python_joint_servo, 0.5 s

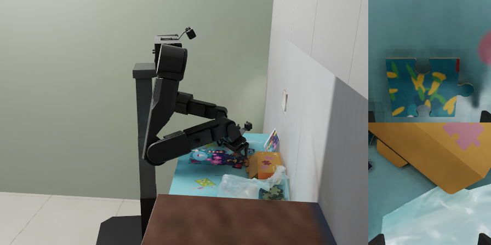R joints 11 19 5 -117 -21 11 74, 417 -200 141, 45 21 -87, 42 -91 -1, 62. L joints 2 -24 -29 94 23 10 -84, 406 211 21, 0 0 -100, -31 -95 0, 70. Torso joints 20. Base. Camera 57 -1615 811, 7 94 -34, 100 -8 0
right.servo_j([0.199, 0.327, 0.085, -2.048, -0.365, 0.196, 1.289])
right.gripper.move(0.062)
left.servo_j([0.033, -0.427, -0.498, 1.648, 0.408, 0.169, -1.471])
left.gripper.move(0.070)
torso.move(0.020)
base.move(0.000, 0.000, 0.000)

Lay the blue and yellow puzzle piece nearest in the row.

left.servo_j([0.035, -0.429, -0.500, 1.634, 0.408, 0.169, -1.456])
left.gripper.move(0.069)
base.move(0.000, 0.000, -0.001)
